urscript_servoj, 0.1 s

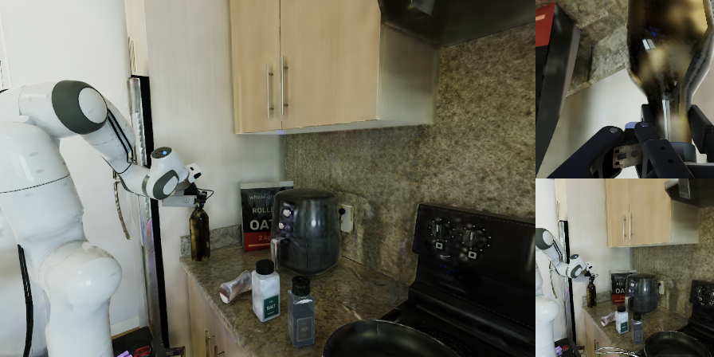R joints 20 -13 26 -145 21 179 -17, 445 407 268, 53 47 -71, -66 75 0, 35. Camera 25 -647 530, 61 78 -14, 79 -62 -2
servoj([0.3471, -0.2186, 0.4538, -2.5294, 0.3727, 3.1159, -0.2965])
rq_move(155)

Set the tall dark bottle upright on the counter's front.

servoj([0.3533, -0.1739, 0.4498, -2.5020, 0.3705, 3.1446, -0.3132])
rq_move(255)
